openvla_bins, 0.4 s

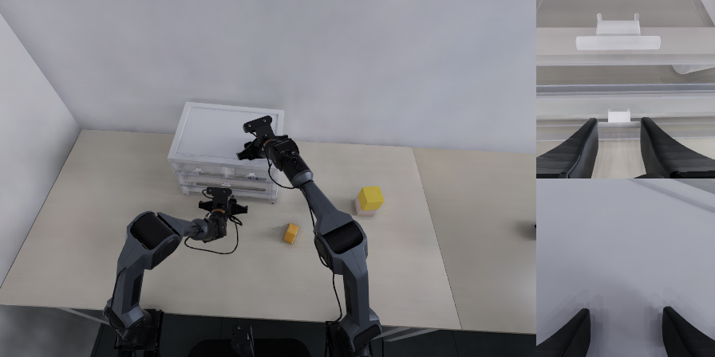R -40 -107 982, -36 -20 91, 89 -37 27, 50. L -145 70 1108, 7 -37 93, 99 10 -3, 29. Camera 1016, 3 -53 -84

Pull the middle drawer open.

128 128 128 128 128 128 130 128 130 129 128 128 129 135
